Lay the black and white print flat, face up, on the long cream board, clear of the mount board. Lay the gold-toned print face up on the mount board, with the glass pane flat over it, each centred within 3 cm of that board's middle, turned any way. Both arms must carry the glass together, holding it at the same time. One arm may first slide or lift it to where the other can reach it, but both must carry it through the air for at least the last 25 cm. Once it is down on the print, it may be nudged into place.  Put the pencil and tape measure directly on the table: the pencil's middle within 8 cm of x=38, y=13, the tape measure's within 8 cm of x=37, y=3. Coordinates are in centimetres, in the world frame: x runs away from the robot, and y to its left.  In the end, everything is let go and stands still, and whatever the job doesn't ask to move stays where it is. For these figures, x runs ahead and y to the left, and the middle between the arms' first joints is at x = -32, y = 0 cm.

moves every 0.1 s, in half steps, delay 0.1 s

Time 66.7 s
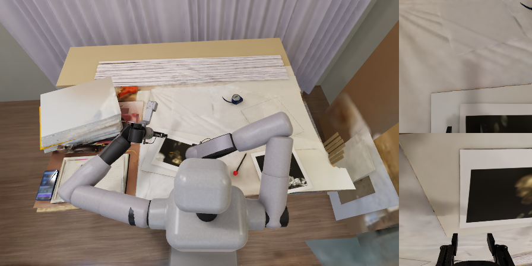C559 R501753372503587549405487529047e567655344 L450754399525586544595487471047e384704307

L495496505
L495496505
L495496505
L495498505
L496498502
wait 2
R495498505498502502500e500502502
R484496514495512513500e509510505
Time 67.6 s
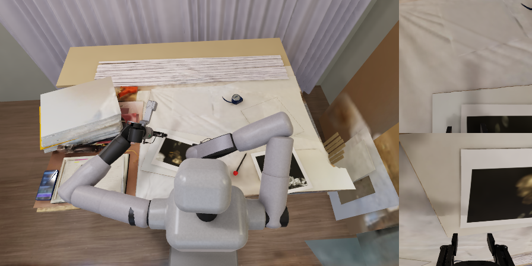C559 R501754372504587549405488529047e568655344 L450754399525586545595488471047e384704307

R467490530489524527500e521522512
R456484552483536540500e534534516
R453474576478548551500e545546519
R459466599475560559500e551556520
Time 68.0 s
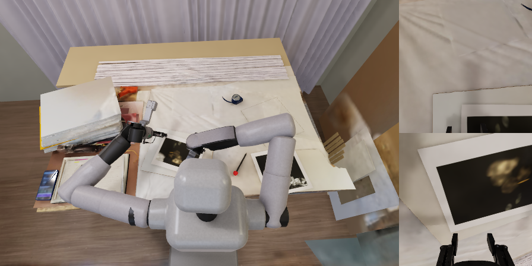C559 R495751379493591540417473548047e573660346 L450754399525586545595488471047e384704307

R479460627473570566500e558564517
R508460654474576568500e562570513
R549464676473584566500e563574507
R592476687473590564500e563574501
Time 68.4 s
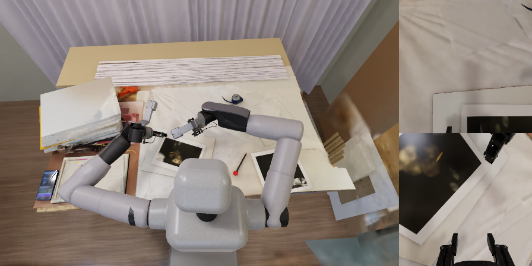C559 R492743405468589532468458585047e584672349 L450754399525586545595488471047e384704307

R635492688475592561500e562574493
R676512677478592555500e561572487
R705530653480590549500e556566481
R718542623481584541500e550558478
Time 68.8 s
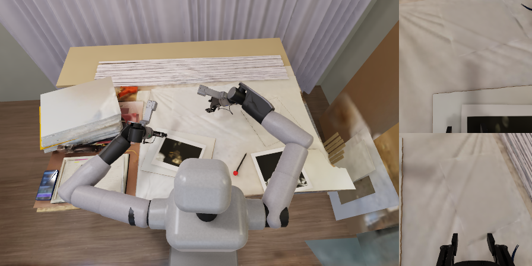C559 R519741440455578543541475588047e596685347 L450754399525586545595488471047e384704307

R712550592484574532500e542550479
R686548561487562526500e534540480
R647544535490546517500e524530483
R591528518493528509500e513518490
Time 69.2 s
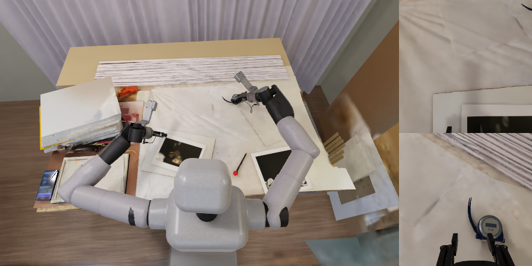C559 R557749457462574556581496559047e604694344 L450754399525586545595488471047e384704307

R537514506496512502500e506508497
R508504501
hold
hold
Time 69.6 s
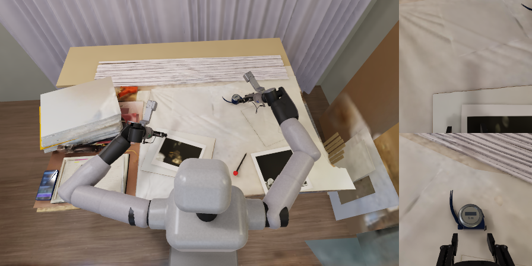C559 R565751459465574557585500552047e605696343 L450754399525586545595488471047e384704307

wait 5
R495502509500500500523
R488504520500500500523
R478512533500500500515
R473520541
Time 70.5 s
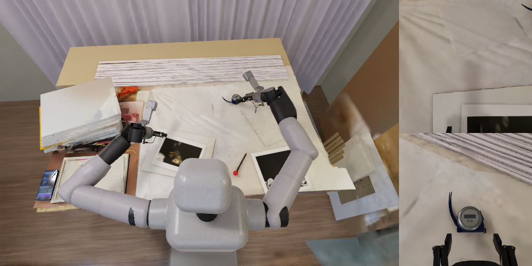C559 R564752461466574557586500551067e602696345 L450754399525586545595488471047e384704307

R472530539
R478532533
R486526522
R491524513
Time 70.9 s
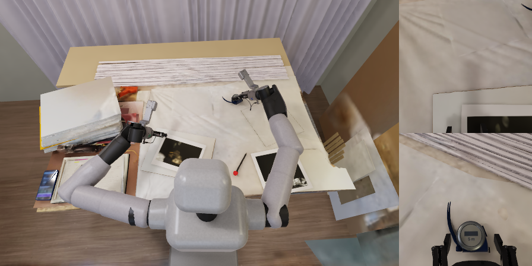C559 R559757468465574557586500552069e591699351 L450754399525586545595488471047e384704307

R495524509
R497524506
R496518504
R496514504
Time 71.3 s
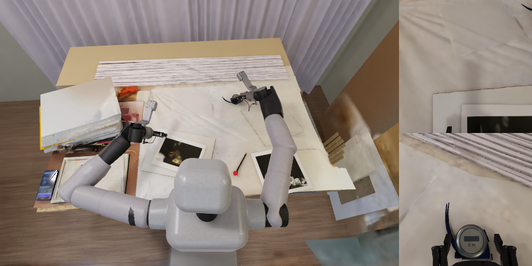C559 R559761470466574557586500551069e586701352 L450754399525586545595488471047e384704307

R498512502
R498512500
R500512500
R500514502
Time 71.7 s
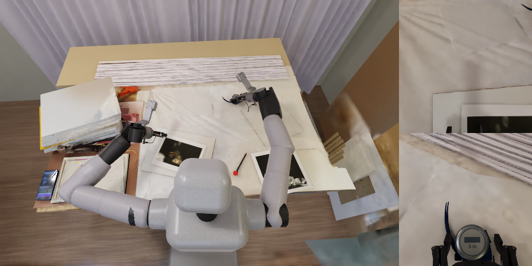C559 R558763470466574557586500551069e585702353 L450754399525586545595488471047e384704307

R500508502
R498504500
hold
hold
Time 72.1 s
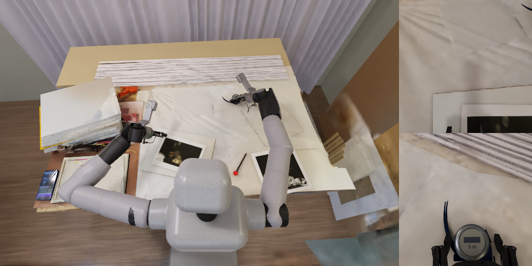C559 R558765471466574557586500551069e584703353 L450754399525586545595488471047e384704307

hold
R498500500500498500494
R498500500500498500494
R500500500500500500487
R502500500500500500487
R502500500500500500487
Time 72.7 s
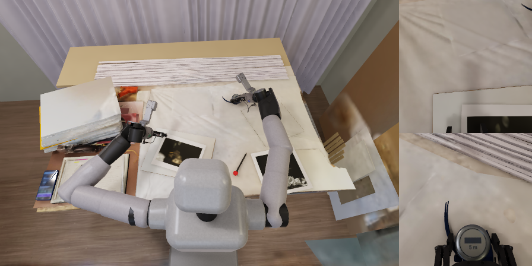C559 R558765471465574557585500552059e583703353 L450754399525586545595488471047e384704307

R502500500500500500487
R502500500500500500494
R502500500500500500494
R502500500500500500494
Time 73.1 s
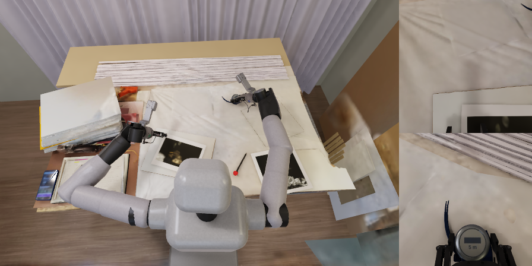C559 R558765471465574557585500552057e584703353 L450754399525586545595488471047e384704307

R502500500500500500504
R502484500
R500468500
R500442504
R498424504
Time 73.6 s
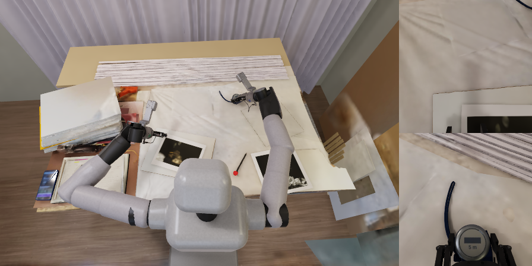C559 R558762470465575556585501552057e585701353 L450754399525586545595488471047e384704307

R498430504
R498442504
R498468502
R498484502
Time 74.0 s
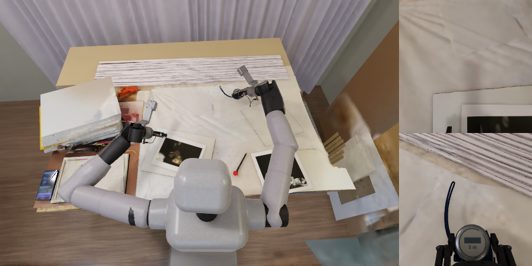C559 R558751470465575557585500552057e586696353 L450754399525586545595488471047e384704307

R498494502
R498494502
R498494502
R498494502
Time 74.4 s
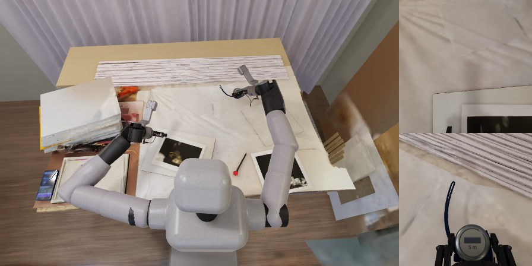C559 R558750470465575557585500552057e586696353 L450754399525586545595488471047e384704307

R498494502
R498494502
R498494502
R498494502
R498494502
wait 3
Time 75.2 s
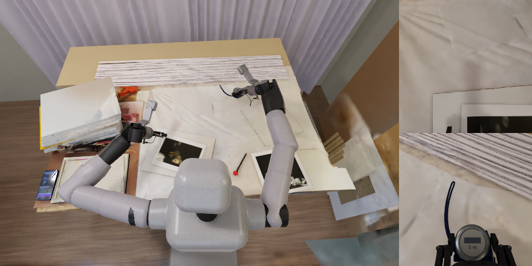C559 R558750471465574557585500552057e585696353 L450754399525586545595488471047e384704307

hold
R470504500500496500500e492502503
R395516494500482500500e457510513
R305532483500466500500e416518522
R254540464500458502500e392524521
R269540451500460500500e397522512
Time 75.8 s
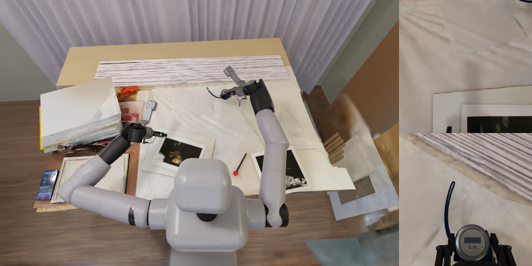C559 R533753469457574552577499564057e576697355 L450754399525586545595488471047e384704307

R344528460498472500500e426516505
R435514481498488500500e462508500
R490504499
R504502502
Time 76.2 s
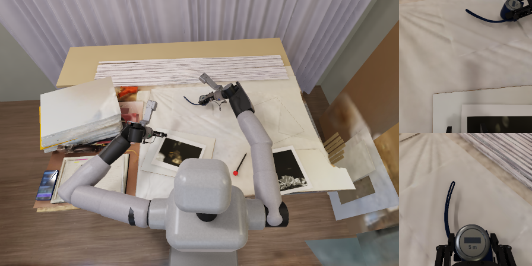C559 R507757462449575543565500576057e562700357 L450754399525586545595488471047e384704307

R504502502
hold
hold
R500508500
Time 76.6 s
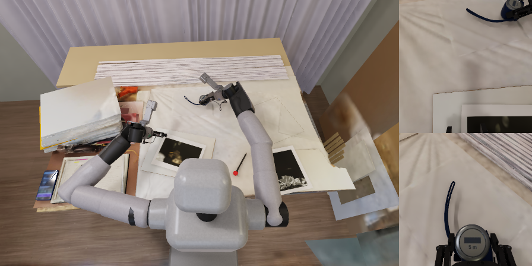C559 R507757463450575544565500576057e562700357 L450754399525586545595488471047e384704307

R500514500
R498522498
R498524498
R500522498
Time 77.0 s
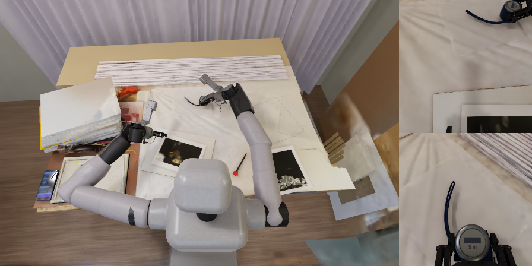C559 R507760463449574544565500576057e562701357 L450754399525586545595488471047e384704307

R500518498
R500516498
R500512500
R500512500
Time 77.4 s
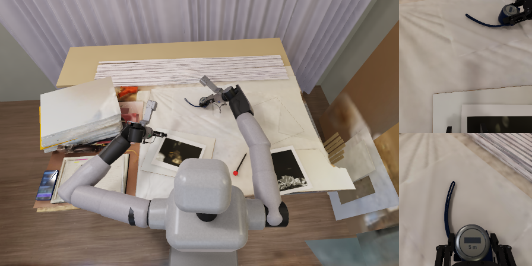C559 R507762463449574544565500576057e561703356 L450754399525586545595488471047e384704307

R498512500
R498512498
R498510498e504506500
R498506498
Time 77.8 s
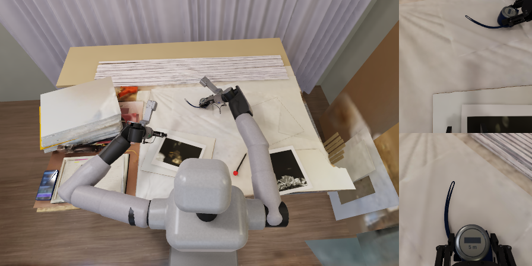C559 R507764463450575544565500576057e559704356 L450754399525586545595488471047e384704307

hold
hold
hold
R500502498500500500514
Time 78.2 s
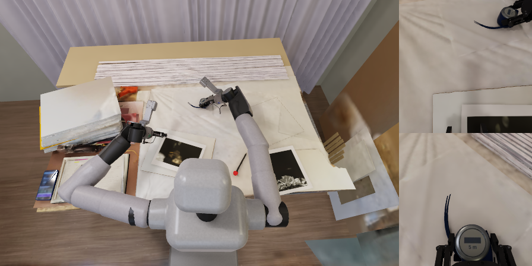C559 R507765463450575544565500576057e559704356 L450754399525586545595488471047e384704307

R500502500500500500513
R502502500500500500510
hold
hold
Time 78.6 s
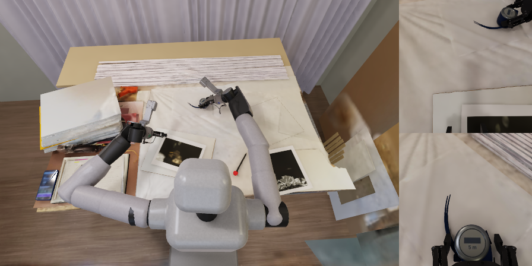C559 R507764463449574544565500576069e560704356 L450754399525586545595488471047e384704307

hold
hold
R500488500
R500472500
R500444502
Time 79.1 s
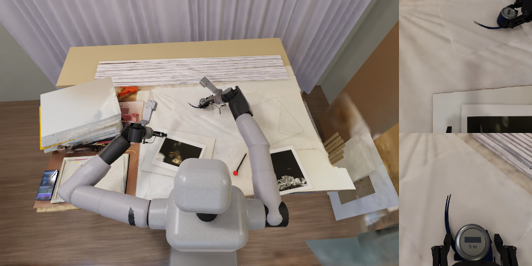C559 R507764462450575543565500576069e561703356 L450754399525586545595488471047e384704307

R500428502
R500434502
R500448502
R500472502
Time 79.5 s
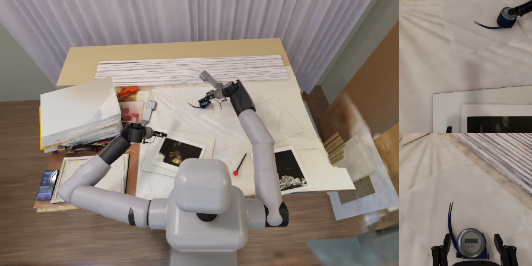C559 R507752462450575544565500576069e564698357 L450754399525586545595488471047e384704307

R498488500
hold
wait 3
R517498504500502502500e508500499
R558498513500506502500e528496499
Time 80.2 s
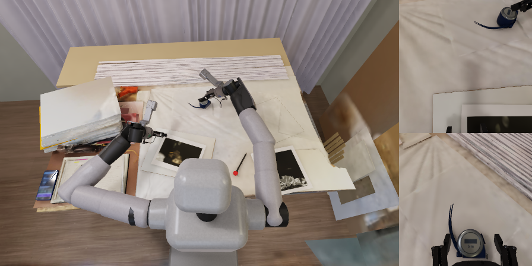C559 R507750462449574544565500576069e565697357 L450754399525586545595488471047e384704307

R620496524502510500500e554494496
R680496525502514500500e581490488
R728496520502518502500e604488480
R766498503500522500500e617486466
